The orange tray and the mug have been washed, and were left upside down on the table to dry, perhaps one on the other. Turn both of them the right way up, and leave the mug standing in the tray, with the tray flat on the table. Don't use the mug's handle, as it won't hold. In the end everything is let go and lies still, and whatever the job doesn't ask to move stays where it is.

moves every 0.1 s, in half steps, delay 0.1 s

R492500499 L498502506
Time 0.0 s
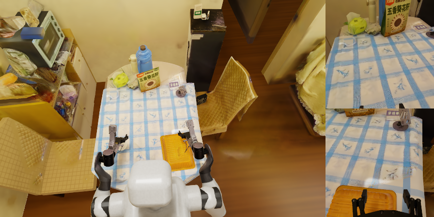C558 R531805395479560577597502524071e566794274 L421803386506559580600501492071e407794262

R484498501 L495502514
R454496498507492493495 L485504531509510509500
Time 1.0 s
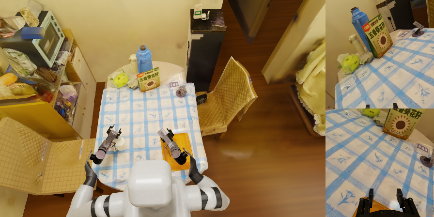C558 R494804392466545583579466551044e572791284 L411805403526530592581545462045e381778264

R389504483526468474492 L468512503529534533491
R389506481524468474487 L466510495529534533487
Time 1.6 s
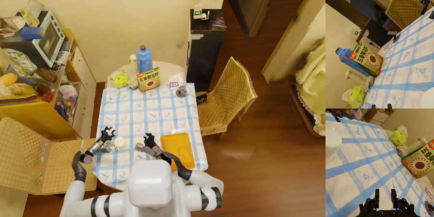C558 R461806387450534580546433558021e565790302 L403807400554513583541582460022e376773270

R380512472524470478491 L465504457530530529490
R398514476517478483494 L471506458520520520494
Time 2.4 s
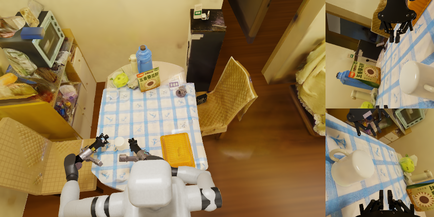C558 R435811381440531574525419553008e551789312 L396809389568509573518594472009e375771272

hold
R498506500 L500506502
R498514500 L500514502
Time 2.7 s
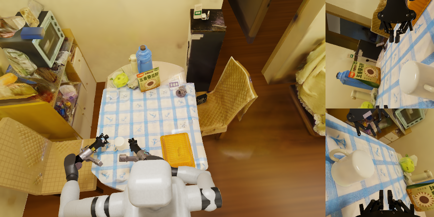C558 R435811381440531574525419553008e551789312 L396810389568509573518594472009e375771272

R496540502 L502538502
R492562501 L506558500
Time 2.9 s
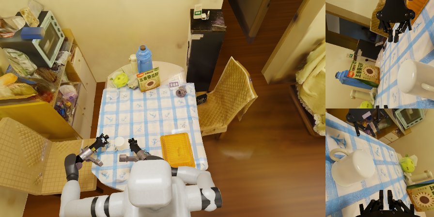C558 R435813381440530574525419553008e550789311 L396812389568510573517594471009e376773273

R484578501 L514568501e521518534
R478580502 L520570500e519514536
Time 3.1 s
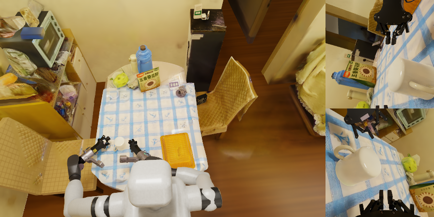C558 R434819382440530574525419553008e548790310 L397818389568509573518594472009e378775276

R472556504 L526554496
R472532504 L530528496
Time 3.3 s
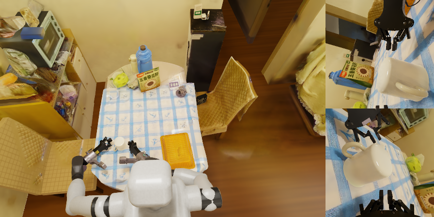C558 R432827382440530574525419553008e545791309 L399825388568509573518594472009e380776279

R472510504 L528508496
R475502506 L527504492
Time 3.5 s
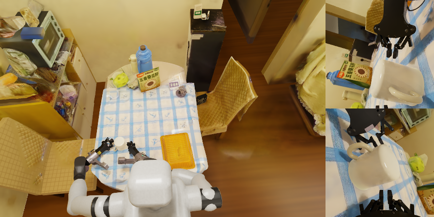C558 R429829383440531574525419554008e541791309 L402827388567509573518594472009e381777278

R480498504 L521500494e486486495
R482496505 L519500494e482484497
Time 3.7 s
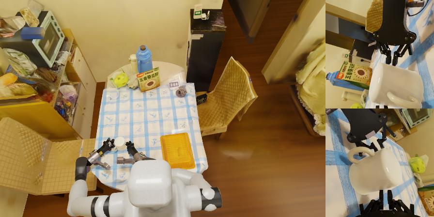C558 R427830383441531574525419553008e539791309 L403827388566509574519594472008e381777277

R484494501e489492515 L523502492
R486492499e493492515 L527502492498506498500
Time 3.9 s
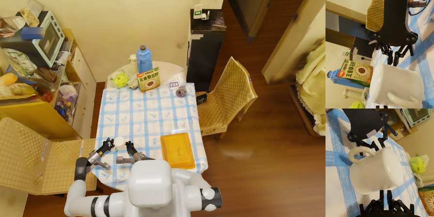C558 R426830384441531575525419553007e538790309 L403827388565509575518594473008e379776277

R486484497 L527496490498508498500
R488478497 L527490490498508498500
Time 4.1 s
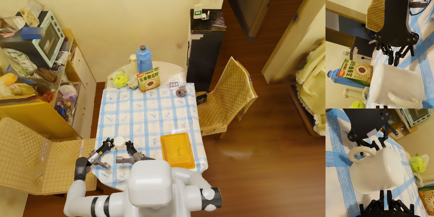C558 R426831384442532575525419553006e538790311 L403827389565509575518594472008e378775277

R488462495 L527478490498508496500
R486450495 L525468492500506498500e475474490
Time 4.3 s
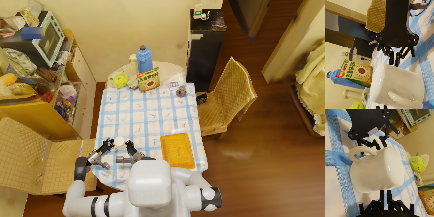C558 R427830384442532575524419553006e538789311 L403825388566510575518594472008e377774276

R484452495 L523470492e477472492
R486462497 L525482488498508500500
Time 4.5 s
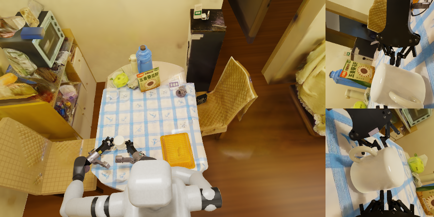C558 R426826384442532575524419553006e539789312 L403822389565509575519594472008e375772275

R486474497 L527492490498508498500
R486480497 L525498490500506496500
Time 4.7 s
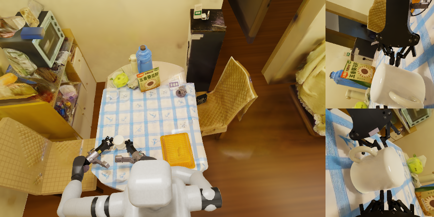C558 R426825384442532575524419553006e539789312 L403820389565510575518594472008e374770274

R488482497 L527502490500506496500
R486482497 L527502490498506498500
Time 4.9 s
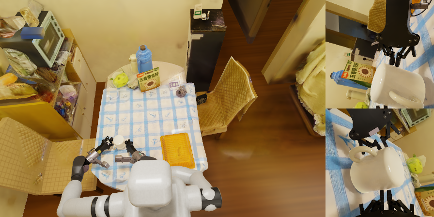C558 R426825384442532575524419553006e539789312 L403820388565509575518594472008e374770274

R486482495 L525504492498506498500
R486482497 L525502492498506498500
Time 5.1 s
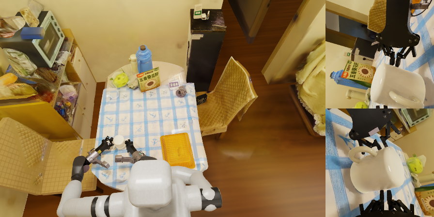C558 R427825384442532575524419553006e539789312 L403820388565510575518594472008e374770274

R486482497 L525502490500506498500
R486482495 L525502490500506498500
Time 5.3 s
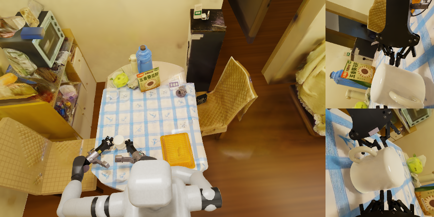C558 R427825384442532575524419553006e539789312 L403820388565510575518594472008e374770274

R486482495 L525502492498508496500
R486482495 L525500492498508496500
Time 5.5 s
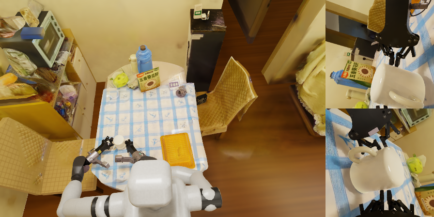C558 R427825384442532575524419553006e539789312 L403820388565510575518594472008e374770274

R486482497 L525502492498506498500
R486482497 L525502492500506498500
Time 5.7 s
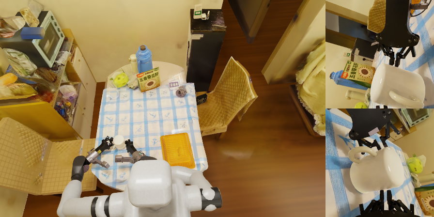C558 R427825384442532575524419553006e539789312 L403820388566510575518594472008e374770274

R486482495 L525502490500506498500
R486482495 L525502490498506496500
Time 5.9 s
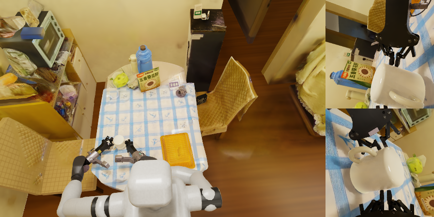C558 R427825384442532575524419553006e539789312 L403820388566510575518594472008e374770274

R486482497 L525502492498506496500
R486482497 L525500492500506498500
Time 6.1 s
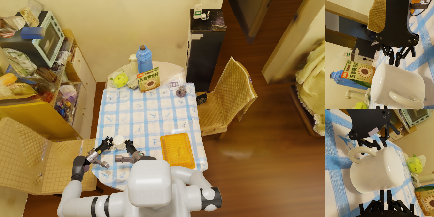C558 R427825384442532575524419553006e539789312 L403820388565510575518594472008e374770274

R486482497 L525502490500506498500
R486482497498498504500 L525500490496506498500
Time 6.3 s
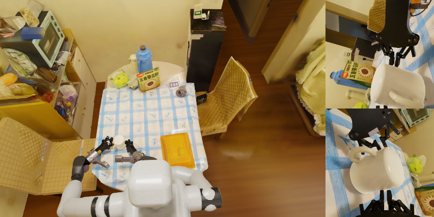C558 R427825384442532575524419554006e539789312 L403820388565510575518594472008e374770274

R486480497494498505500 L525498490492506499500
R488476495481494508500 L527494490480504500500
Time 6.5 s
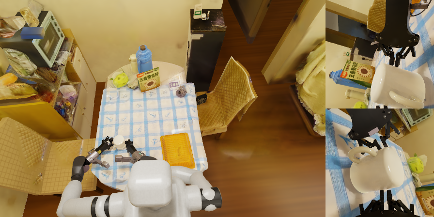C558 R427825384442534574524421556006e540789313 L403820388565512575518594470008e373769274

R491474493471492510500 L531494487468502503500
R498472494463492511500 L536492481459502505500
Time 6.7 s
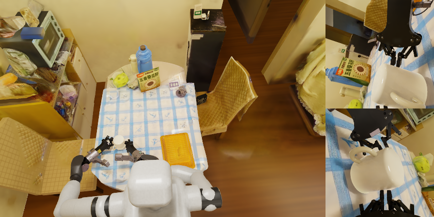C558 R427824383440541568524428565006e541788314 L403820389563522575518590459008e370764272

R501474492457492513500 L538494475453500504500
R503476492455492512500 L540494473452500504500
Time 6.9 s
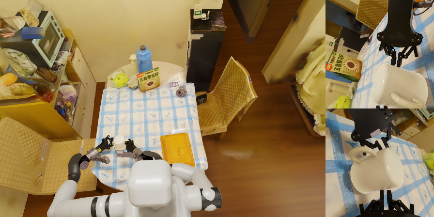C558 R427824382438548561525437574006e543787315 L404820388561532572517584448008e367760271

R505478492453492510500 L542494473452502504500
R506478495455494510500 L544492478454502502500
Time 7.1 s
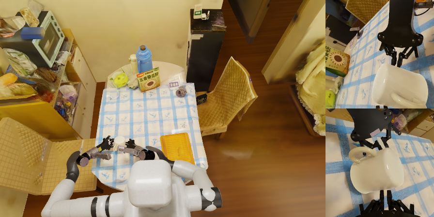C558 R428825380435557550524453585006e544786317 L405821385558547567517573434008e364754270

R504478494455494510500 L544492480456500500500
R505482492455494510500e505474535 L544494478454500500500
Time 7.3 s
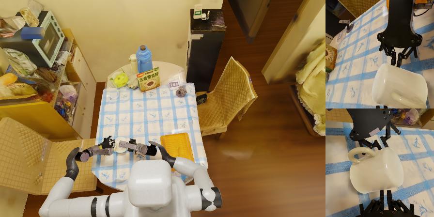C558 R430824378432565535523474594006e546784320 L406822383555562556518557420007e363752272

R506484495455494508500e503472538 L546494480454500498500
R510486497455492506500 L548496482454500496500
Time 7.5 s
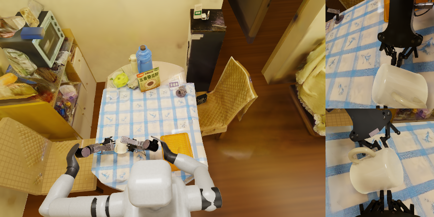C558 R431825376430567524522487597006e546783322 L407822381553570548519546413007e363752274

R508488497453494506500 L548496482454500496500
R508492495453496504500 L548498482452498494500
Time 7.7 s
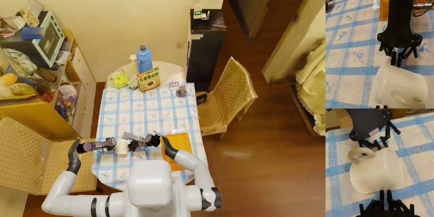C558 R433825375429570510519505598006e546780325 L409823379551578536520530407007e365753278

R505492492453494504500 L545502484452498494500
R501496488453494504500 L543508484454498494500
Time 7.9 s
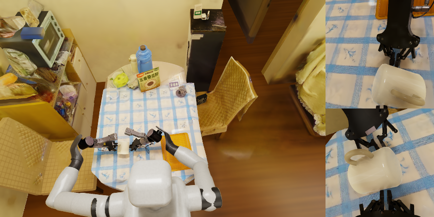C558 R435826374429570497518522596006e545777328 L411824376551583523523513403007e367756283

R501500488453494504500 L543510484454498494500
R497508490465494505500 L539518487462500493500e523498562
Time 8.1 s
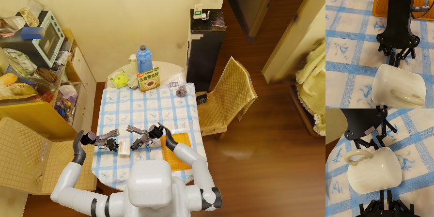C558 R438828372429568479516543589006e542774332 L413827374550586506526492404007e370757291

R492512495476496504500 L537522493475500492500e518492552
R485510493488496503500 L529520492486502495500
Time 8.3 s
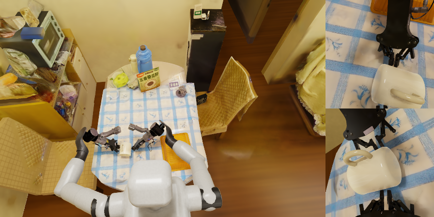C558 R439831372429565473515551584006e539772333 L414830373551586499527482405007e371757296

R482508495 L524518496496504496500
R480502494502498506500 L524512498498504494500
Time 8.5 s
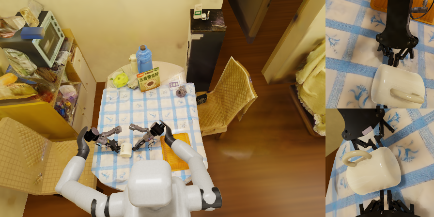C558 R439833372430566472515552584006e537771334 L414832373551586498528481406007e372757297

R483500493500498506500 L526510498498504494500e501490512
R483496491e496494504 L526506496498504494500e499486510
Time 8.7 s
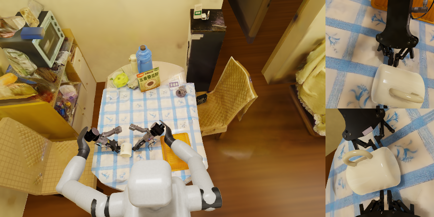C558 R439834372430565472515552584006e536771334 L414833373551586498528481406007e372757298

R483492491e498494506 L525498494500506496500
R485490491 L527494494500504494500
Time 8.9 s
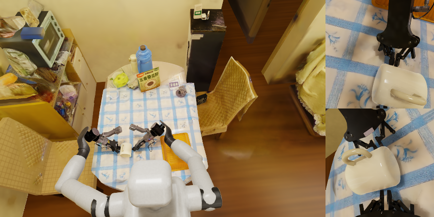C558 R439834372429565472515553583006e536771334 L414834373551586498528481406006e372756299

R485490493 L529494494500504494500
R485490493 L529494494498504494500
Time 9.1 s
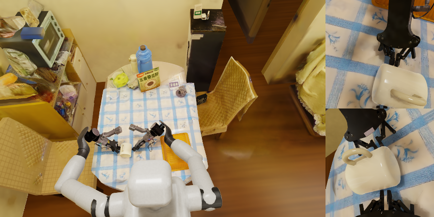C558 R438834372429565472515553584006e536770335 L414834373551586498528481406006e372755299

R485490493 L529494494498506494500
R485490493 L529494494498506494500
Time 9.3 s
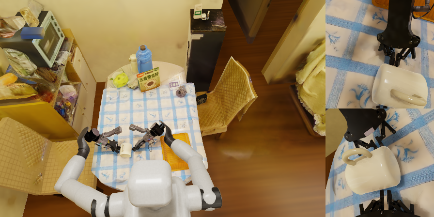C558 R438834372429565472515553584006e536770335 L414834373551586498528481406006e372755299

R485490493 L529494494498506494500
R485490493 L529494494500504494500
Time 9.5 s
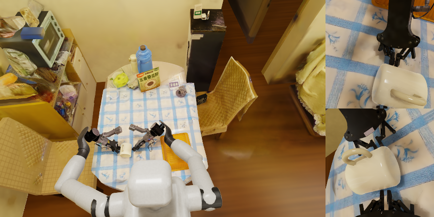C558 R438834372429565472515553584006e536770335 L414834373550586498528481406006e372755299

R485490493 L528494496501504492500
R485490493 L528494496499504492500
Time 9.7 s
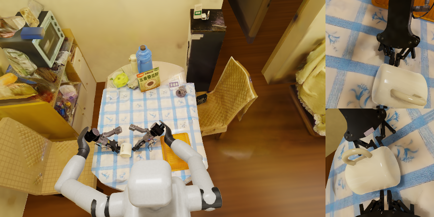C558 R438834372429565472515553584006e536770335 L414834373550586498528481406006e372755299

R485490493 L529494494498504494500
R485490493 L528494496500506494500
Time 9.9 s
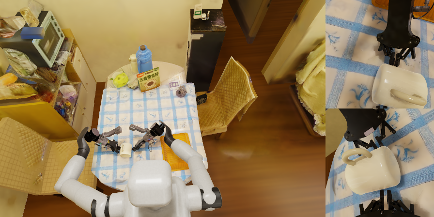C558 R438834372429565472515553584006e536770335 L414834373551586498528481406006e372755299

R485490493 L528494496500506494500
R491490493 L522494496498506494500
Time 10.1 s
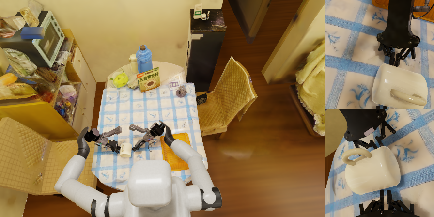C558 R438834372429565472515553584006e536770335 L414834373551586498528481406006e372755299

R497490492 L516494495498504494500
R511490493 L502494496500504494500
